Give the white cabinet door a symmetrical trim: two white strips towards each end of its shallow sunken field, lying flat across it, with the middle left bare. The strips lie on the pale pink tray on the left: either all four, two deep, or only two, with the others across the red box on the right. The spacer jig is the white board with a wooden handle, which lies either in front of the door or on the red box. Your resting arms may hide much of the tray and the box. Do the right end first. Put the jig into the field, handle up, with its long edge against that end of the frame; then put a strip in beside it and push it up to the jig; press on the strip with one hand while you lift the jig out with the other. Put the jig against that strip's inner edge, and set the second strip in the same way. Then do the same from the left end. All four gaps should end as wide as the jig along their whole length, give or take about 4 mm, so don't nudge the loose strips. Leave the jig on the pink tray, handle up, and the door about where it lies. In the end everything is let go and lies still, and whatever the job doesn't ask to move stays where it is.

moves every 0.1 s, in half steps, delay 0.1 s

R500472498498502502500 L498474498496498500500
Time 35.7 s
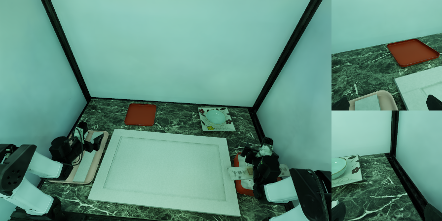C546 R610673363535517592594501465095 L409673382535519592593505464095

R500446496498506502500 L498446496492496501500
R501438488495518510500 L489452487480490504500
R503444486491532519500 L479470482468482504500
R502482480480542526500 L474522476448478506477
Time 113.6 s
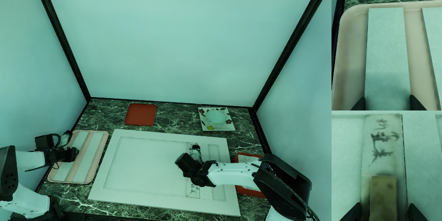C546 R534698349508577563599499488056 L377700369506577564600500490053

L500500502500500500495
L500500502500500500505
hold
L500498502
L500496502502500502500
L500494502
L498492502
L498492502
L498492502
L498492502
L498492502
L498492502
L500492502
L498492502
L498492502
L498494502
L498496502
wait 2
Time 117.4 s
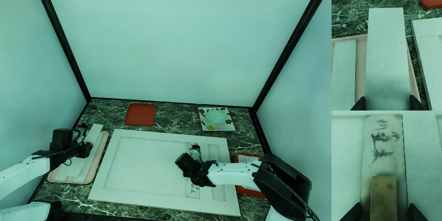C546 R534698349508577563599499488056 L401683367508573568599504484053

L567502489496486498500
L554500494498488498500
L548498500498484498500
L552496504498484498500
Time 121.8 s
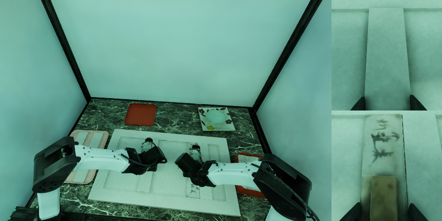C546 R534698349508577563599499488056 L479695354509581558599497489053

L490512499502496506500
L494504500
hold
hold
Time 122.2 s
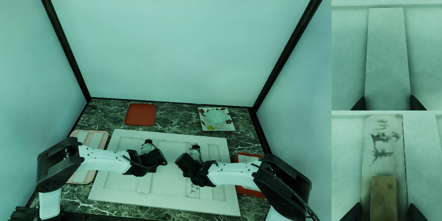C546 R534698349508577563599499488056 L478697354506580559600500490053

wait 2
L498502502
L498502506
L499502510
L499502512
L501502512
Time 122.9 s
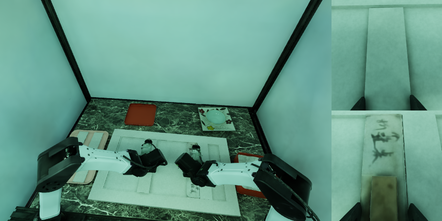C546 R534698349508577563599499488056 L478698354506580560600500491053

L503502514
L503504512502502500500
L505506508
L504508506504502500500
L502510504506502500500
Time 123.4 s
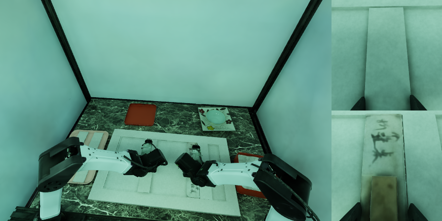C546 R534698349508577563599499488056 L478698355506579561600500491053

L500506502
L500504500
hold
hold
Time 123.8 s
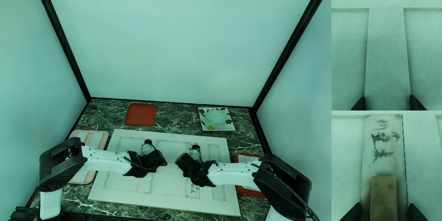C546 R534698349508577563599499488056 L477699356505578562600500492053

hold
hold
hold
hold
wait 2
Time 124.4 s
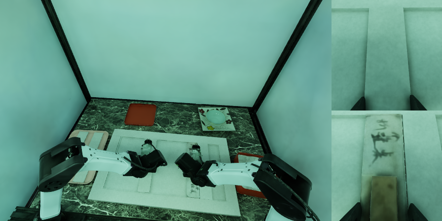C546 R534698349508577563599499488056 L477699356506578563600500491053

hold
hold
hold
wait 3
L500500500502500500514
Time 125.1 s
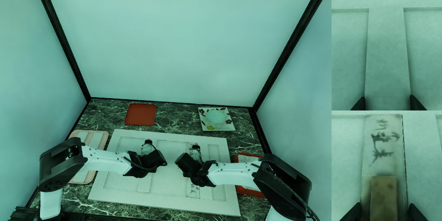C546 R534698349508577563599499488056 L478699356506578563600500491053

L500500500502500500512
L500500500502500500509
hold
hold
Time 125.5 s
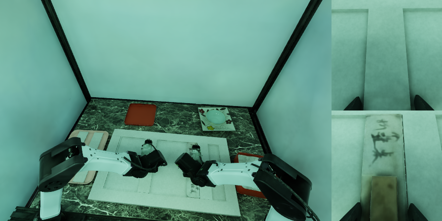C546 R534698349508577563599499488056 L478699356506577563600499491065

hold
L500492500502500500500
L502484502502500496500
L506468504503500492500
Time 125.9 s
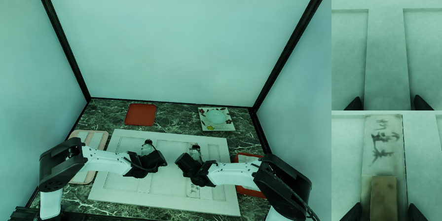C546 R534698349508577563599499488056 L478699356506577563600500491065

L508452505505500488500
L510432505505500488500
L510412505505500490500
L504412506505510490515
L502416506507518489515
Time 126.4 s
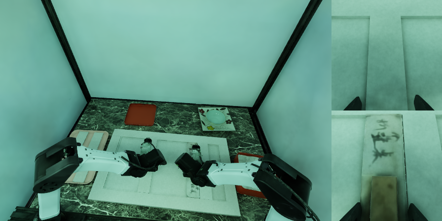C546 R534698349508577563599499488056 L478694356508576564600498490068

L499432508509532487509
L494456504509544487500
L496474506507552487500
L505474512509556483500
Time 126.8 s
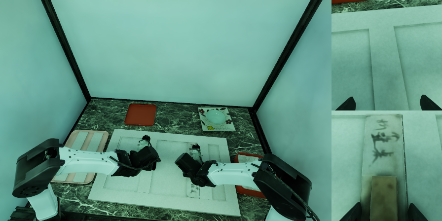C546 R534698349508577563599499488056 L475688355518574565597498477079

L515468513510560479500
L521460512512562475500
L525458512514564475500
L527456510516564473500
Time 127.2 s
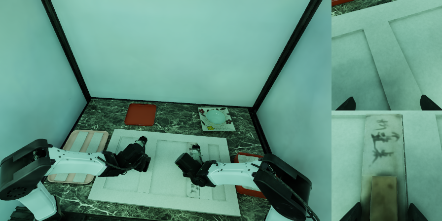C546 R534698349508577563599499488056 L471690356534573560589496455079

L527458506516566473500
L524456502516566473500
L524454502516568473500
L522452500518568473500
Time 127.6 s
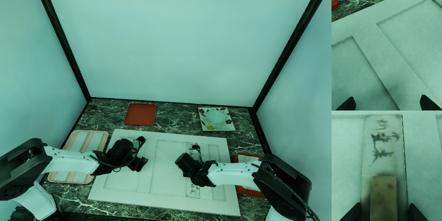C546 R534698349508577563599499488056 L469691358551569551575494434079

L522452498518570473500
L520456494518570473500
L517462491518570475500
L515472487516572477500
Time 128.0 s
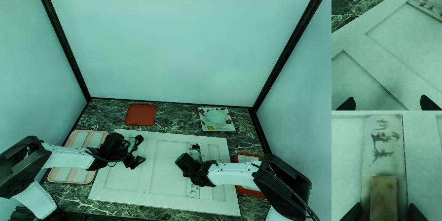C546 R534698349508577563599499488056 L468689360567563539555493417079

L513482483514572479500
L513480485514572477500
L515474489514572475500
L515470491514572475500
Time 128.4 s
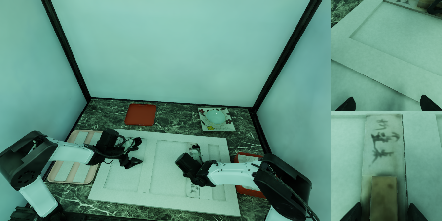C546 R534698349508577563599499488056 L467692359578559522531495405079

L513474487514570475500
L511480481512570475500
L508492477506554477500
L508500477500538480500
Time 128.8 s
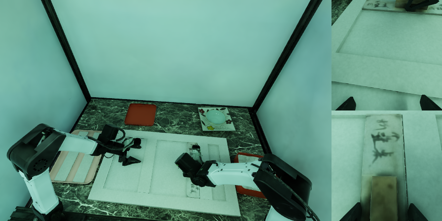C546 R534698349508577563599499488056 L468693360584554503504501400079

L508502479499524482500
L509496487497516482500
L510490493497512484500
L510488495499510482500
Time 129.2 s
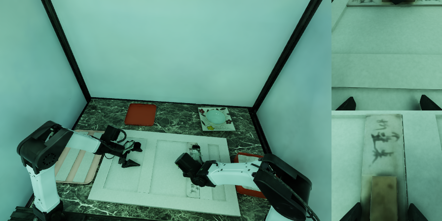C546 R534698349508577563599499488056 L467698358584554496494501400079

L512488495499510482500
L512484495499510482500
L510488493497510484500
L507494491495508486500
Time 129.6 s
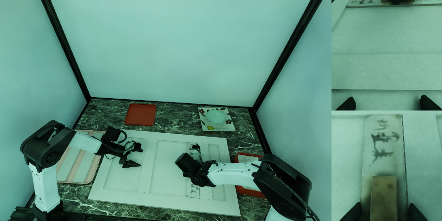C546 R534698349508577563599499488056 L468699359585552496493503400079

L507496491495508488500
L505496492493506490500
L501496492493506492500
L500496494493504492500
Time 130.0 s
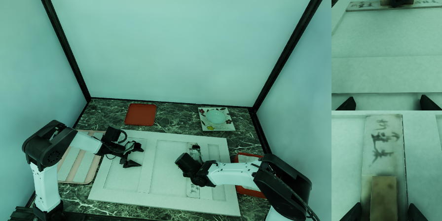C546 R534698349508577563599499488056 L469699359587550495492504400079

L500496494494504494500
L499496492494504494500
L501496492494504494500
L500496494494504494500
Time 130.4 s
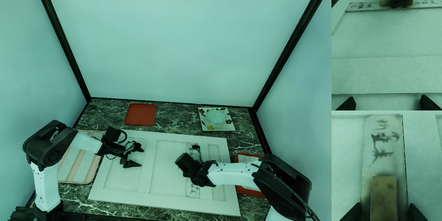C546 R534698349508577563599499488056 L469699358587549494491503400079

L500496496494502496500
L500496498
L498494502
L500494502
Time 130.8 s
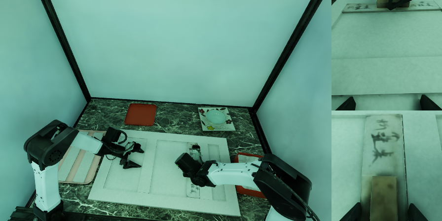C546 R534698349508577563599499488056 L469699357588547491490501401079

L500494504
L500494504
L500494504
L500504502498500500500
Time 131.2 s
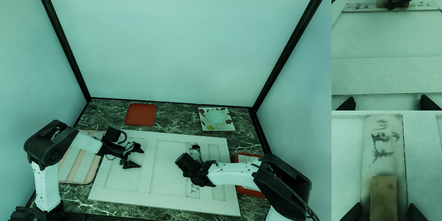C546 R534698349508577563599499488056 L469699357588547491490500401079

L498516498496500502500
L498516498
L498514498
L502518502500498502500
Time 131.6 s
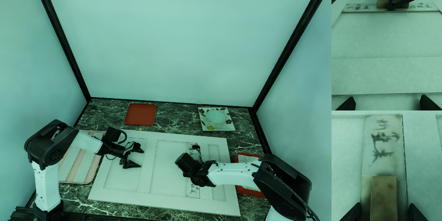C546 R534698349508577563599499488056 L469699357588547490490499401079

L506520506504498502500
L512520505
L514518503
L530518500
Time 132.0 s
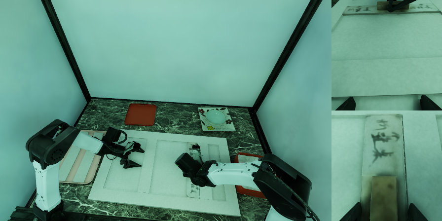C546 R534698349508577563599499488056 L470699358589545491489501401079

L542518501500496506500
L560516497500496506500
L570516495500496506500
L572516494500494506500
